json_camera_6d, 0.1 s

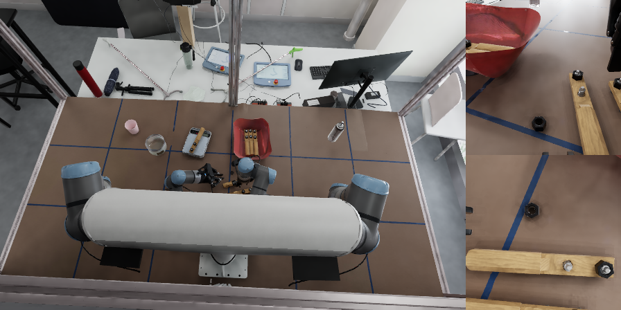R 60 175 1610, -2 42 91, 94 -31 16, 41. L -71 134 1657, 74 5 67, 30 87 -40, 21. Camera 1609, 2 -42 -91
{"right": {"position": [0.060, 0.175, 1.610], "rotation": [-0.345, -0.854, 0.390, 0.939, -0.307, 0.158], "gripper": 0.041}, "left": {"position": [-0.071, 0.134, 1.657], "rotation": [0.599, -0.493, -0.631, 0.297, 0.869, -0.397], "gripper": 0.021}}

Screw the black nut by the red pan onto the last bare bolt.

{"right": {"position": [0.032, 0.136, 1.628], "rotation": [-0.661, -0.685, 0.306, 0.750, -0.595, 0.289], "gripper": 0.040}, "left": {"position": [-0.071, 0.134, 1.657], "rotation": [0.599, -0.493, -0.631, 0.297, 0.868, -0.397], "gripper": 0.021}}
